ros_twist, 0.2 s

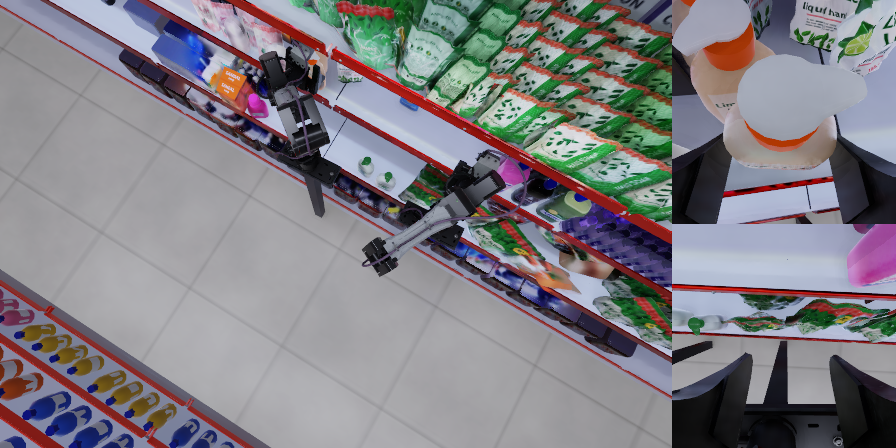R 129 -253 442, 70 -2 -71, -2 -100 1, 64. L 269 351 411, 92 -20 -35, -19 -98 7, 77. Camera -335 -48 1588, 15 8 -99, 46 -89 0

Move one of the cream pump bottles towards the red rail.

right_twist: {linear: {x: 0.000, y: 0.000, z: 0.000}, angular: {x: 0.00, y: 0.00, z: 0.00}}
right_gripper: {position: 0.065}
left_twist: {linear: {x: 0.007, y: -0.146, z: 0.011}, angular: {x: -0.18, y: 0.01, z: 0.13}}
left_gripper: {position: 0.062}
